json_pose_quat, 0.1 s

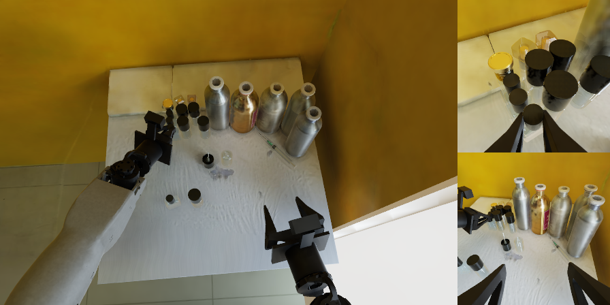R 466 -174 254, 89 30 -35, 31 -95 -2, 63. L 693 107 77, 81 -30 -50, -34 -94 0, 19. Base. Camera 338 -75 889, 35 2 -94, 6 -100 0
{"right": {"position": [0.466, -0.174, 0.254], "rotation": [0.097, -0.812, -0.125, -0.562], "gripper": 0.063}, "left": {"position": [0.693, 0.107, 0.077], "rotation": [0.087, 0.854, -0.149, 0.490], "gripper": 0.019}, "base": [0.000, 0.000, 0.000]}

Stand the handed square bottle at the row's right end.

{"right": {"position": [0.477, -0.140, 0.226], "rotation": [0.145, -0.795, -0.195, -0.556]}, "left": {"position": [0.677, 0.108, 0.093], "rotation": [0.097, 0.851, -0.164, 0.489], "gripper": 0.012}, "base": [0.000, 0.000, -0.001]}
